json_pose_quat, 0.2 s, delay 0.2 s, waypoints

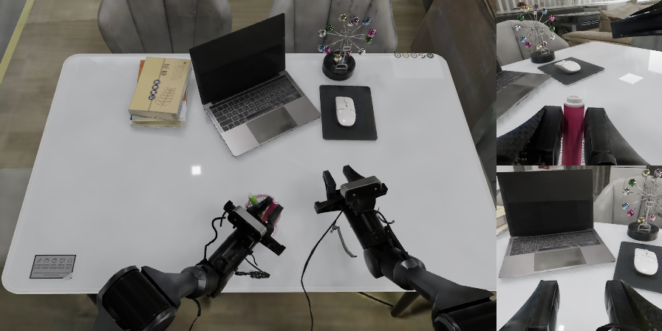R 408 -189 171, 95 25 -19, 25 -97 -1, 32. L 352 -40 126, 76 -64 -11, -65 -75 -13, 14. Camera 11 29 955, 48 -2 -88, -3 -100 1
{"right": {"position": [0.408, -0.189, 0.171], "rotation": [0.085, -0.767, -0.096, -0.629], "gripper": 0.032}, "left": {"position": [0.352, -0.040, 0.126], "rotation": [0.188, 0.679, -0.303, 0.642], "gripper": 0.014}}

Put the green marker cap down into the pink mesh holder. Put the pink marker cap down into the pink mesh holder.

{"right": {"position": [0.408, -0.190, 0.171], "rotation": [0.086, -0.768, -0.096, -0.627]}, "left": {"position": [0.351, -0.041, 0.118], "rotation": [0.189, 0.679, -0.306, 0.640], "gripper": 0.008}}
